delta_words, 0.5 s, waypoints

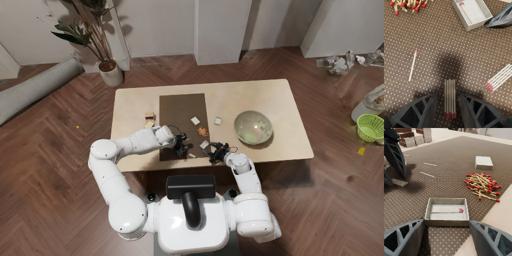R 80 1253 573, -63 47 61, 69 0 72, 49. L -60 1249 568, 40 90 17, 40 0 -92, 23. Camera 1262, 0 87 49, 100 1 0

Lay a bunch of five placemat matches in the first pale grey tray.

R right 0 tipaway 0 close 2 L right 2 down 2 near 1 tipaway 0 close 13
